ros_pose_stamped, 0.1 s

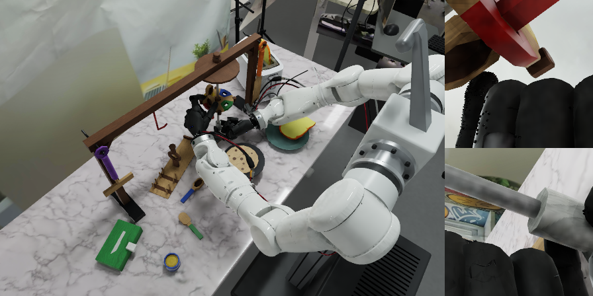R 577 -103 50, 87 11 -48, 5 -99 -13, 20, tips 22 -138 206, 32 -151 190, 12 -122 113, 25 -126 115, 25 -115 98. L 575 -54 228, -2 -98 19, 100 -2 -3, 39, tips -20 142 193, -9 183 198, -8 130 109, -4 126 98, 9 126 85. Camera 41 551 1052, 36 -46 -81, -79 -61 0
right_pose: {position: {x: 0.5767, y: -0.1033, z: 0.0496}, orientation: {x: -0.861, y: 0.013, z: -0.504, w: 0.070}}
right_gripper: {position: 0.0197}
right_thumb: {thumb_x: 0.0225, thumb_y: -0.1378, thumb_z: 0.2057}
right_index: {index_x: 0.0317, index_y: -0.1514, index_z: 0.1897}
right_middle: {middle_x: 0.0124, middle_y: -0.1216, middle_z: 0.1127}
right_ring: {ring_x: 0.0253, ring_y: -0.1258, ring_z: 0.1148}
right_little: {little_x: 0.0251, little_y: -0.1148, little_z: 0.0978}
left_pose: {position: {x: 0.5755, y: -0.0544, z: 0.2277}, orientation: {x: 0.447, y: 0.452, z: -0.558, w: 0.534}}
left_gripper: {position: 0.0386}
left_thumb: {thumb_x: -0.0197, thumb_y: 0.1421, thumb_z: 0.1931}
left_index: {index_x: -0.0086, index_y: 0.1831, index_z: 0.1976}
left_middle: {middle_x: -0.0085, middle_y: 0.1301, middle_z: 0.1091}
left_ring: {ring_x: -0.0039, ring_y: 0.1262, ring_z: 0.0976}
left_little: {little_x: 0.0086, little_y: 0.1258, little_z: 0.0852}

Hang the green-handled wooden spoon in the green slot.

right_pose: {position: {x: 0.5766, y: -0.1035, z: 0.0498}, orientation: {x: -0.861, y: 0.012, z: -0.504, w: 0.070}}
right_gripper: {position: 0.0000}
right_thumb: {thumb_x: 0.0220, thumb_y: -0.1380, thumb_z: 0.2058}
right_index: {index_x: 0.0315, index_y: -0.1523, index_z: 0.1904}
right_middle: {middle_x: 0.0123, middle_y: -0.1217, middle_z: 0.1126}
right_ring: {ring_x: 0.0252, ring_y: -0.1258, ring_z: 0.1147}
left_pose: {position: {x: 0.5680, y: -0.0196, z: 0.2310}, orientation: {x: 0.446, y: 0.453, z: -0.556, w: 0.535}}
left_gripper: {position: 0.0439}
left_thumb: {thumb_x: -0.0207, thumb_y: 0.1412, thumb_z: 0.1934}
left_index: {index_x: -0.0095, index_y: 0.1845, index_z: 0.1980}
